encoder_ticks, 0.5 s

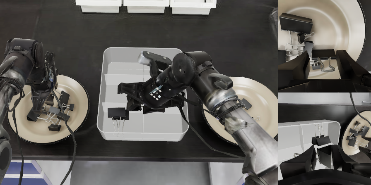R joints 29 125 -116 25 69 22, 402 25 154, 10 48 -87, -5 88 48, 26. L joints -5 126 -108 -1 68 -90, 479 265 84, 17 -1 -99, 98 -8 17, 39. Camera 3 18 853, 53 1 -84, 2 -100 1
2382,3466,733,2338,2832,2303,26,1992,3481,818,2042,2819,1028,39

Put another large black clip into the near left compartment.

2436,3577,622,2379,2804,2347,14,1984,3488,818,2043,2806,1026,38
